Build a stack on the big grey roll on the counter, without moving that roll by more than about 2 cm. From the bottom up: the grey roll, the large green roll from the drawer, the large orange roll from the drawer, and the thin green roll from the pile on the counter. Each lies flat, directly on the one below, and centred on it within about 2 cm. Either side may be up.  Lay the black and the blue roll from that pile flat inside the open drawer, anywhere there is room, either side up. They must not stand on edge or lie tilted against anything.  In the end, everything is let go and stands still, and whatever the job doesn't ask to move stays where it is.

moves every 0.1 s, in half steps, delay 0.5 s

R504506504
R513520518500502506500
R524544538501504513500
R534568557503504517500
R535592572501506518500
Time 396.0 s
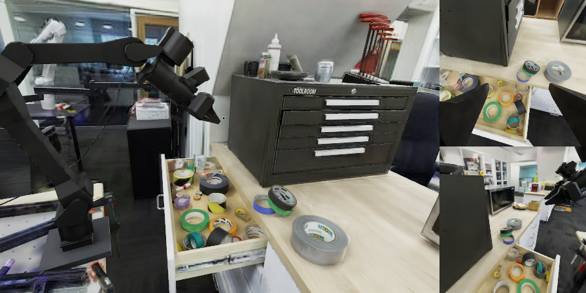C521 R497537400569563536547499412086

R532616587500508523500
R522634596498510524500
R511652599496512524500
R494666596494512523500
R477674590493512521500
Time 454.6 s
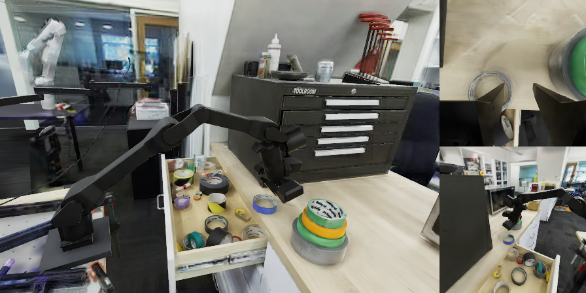C521 R551602400529595510536499407040

R501508501
R499516499
R497520500
R499518499
R500512500
R499512499
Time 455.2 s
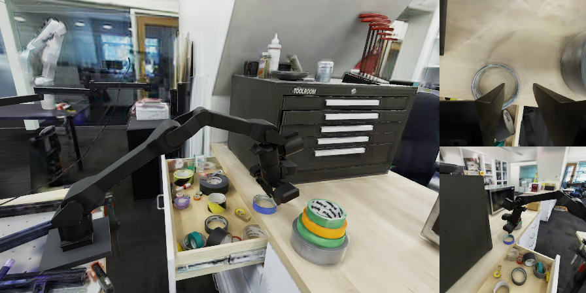C521 R551603401528596510537499407040

R499512499
R500510500
R500508500
R500510500
R500512500
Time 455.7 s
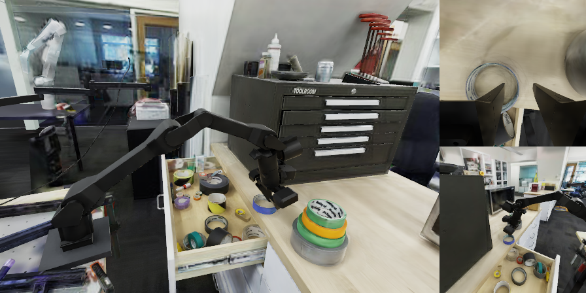C521 R551607400527596510537499407040

R500512500
R500510500
R497512500
R500512500
R500512500
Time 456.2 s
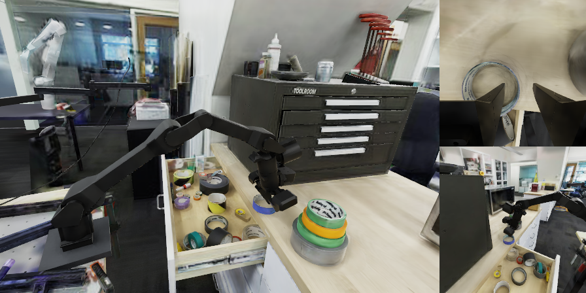C521 R551609400528596510537499407040

R500510500
R500510500
R497508500500500500460
R500502500501500499460
R500500500500500500475
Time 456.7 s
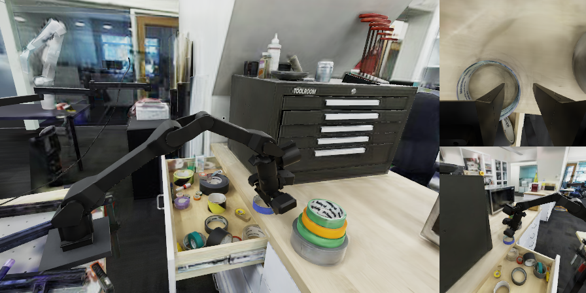C521 R551612400527596510537499407040

hold
hold
hold
hold
hold
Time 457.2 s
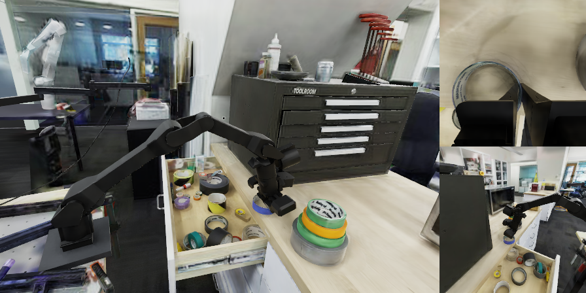C521 R551613400528595510537499407002

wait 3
R500488500
R500476500
R500470500
R493472499
R486474497
R483476494
R489482497
